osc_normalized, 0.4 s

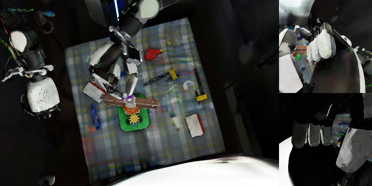R 424 -334 130, -8 -1 -100, -98 -16 8, 36, tips 38 106 73, 40 45 78, 22 77 8, 37 76 -6, 51 75 -20. L 498 -56 287, 70 13 -70, 18 -98 0, 9, tips 45 -86 65, 42 -49 67, 27 -70 9, 41 -69 -5, 55 -66 -17. Camera 666 -52 1104, -19 5 -98, 23 97 0

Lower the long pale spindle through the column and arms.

[0.000, 0.000, 0.000, 0.000, 0.000, 0.000, 0.11, 0.000, 0.000, 0.000, 0.000, 0.000, 0.000, 0.000, 0.000, 0.000, 0.000, 0.000, 0.000, 0.000, 0.000, 0.000, 0.001, 0.001, -0.038, 0.000, 0.000, 0.000, 1.00, 0.000, 0.000, 0.000, 0.000, 0.000, 0.000, 0.000, 0.000, 0.000, 0.000, 0.000, 0.000, 0.000, 0.000, 0.000]
